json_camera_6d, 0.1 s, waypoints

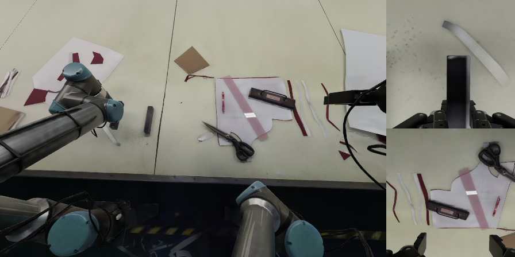R 407 -75 427, 4 -9 99, -100 -3 4, 88. L -397 -70 816, 1 40 92, -100 -5 3, 30. Camera 782, 0 -40 -92
{"right": {"position": [0.407, -0.075, 0.427], "rotation": [-0.023, 0.995, 0.093, -0.999, -0.028, 0.042], "gripper": 0.088}, "left": {"position": [-0.397, -0.070, 0.816], "rotation": [-0.054, 0.915, -0.399, -0.999, -0.047, 0.029], "gripper": 0.030}}

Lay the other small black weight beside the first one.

{"right": {"position": [0.407, -0.075, 0.427], "rotation": [-0.023, 0.995, 0.093, -0.999, -0.028, 0.042], "gripper": 0.088}, "left": {"position": [-0.393, -0.071, 0.818], "rotation": [-0.043, 0.914, -0.403, -0.999, -0.036, 0.024], "gripper": 0.000}}
